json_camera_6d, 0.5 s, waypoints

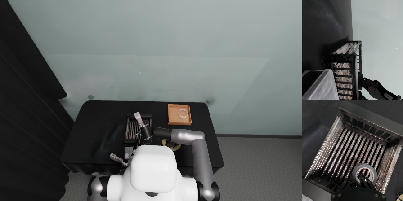R -88 252 1252, -20 19 96, 92 -29 25, 15. L -108 323 1207, 10 -62 78, 3 -78 -63, 7. Camera 1234, 1 -63 -78
{"right": {"position": [-0.088, 0.252, 1.252], "rotation": [-0.330, -0.937, 0.116, 0.922, -0.293, 0.253], "gripper": 0.015}, "left": {"position": [-0.108, 0.323, 1.207], "rotation": [-0.994, -0.088, 0.064, 0.028, -0.779, -0.627], "gripper": 0.007}}

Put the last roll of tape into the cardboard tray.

{"right": {"position": [-0.084, 0.229, 1.214], "rotation": [-0.433, -0.900, -0.048, 0.841, -0.422, 0.339], "gripper": 0.000}, "left": {"position": [-0.108, 0.323, 1.207], "rotation": [-0.994, -0.088, 0.064, 0.028, -0.779, -0.627], "gripper": 0.000}}
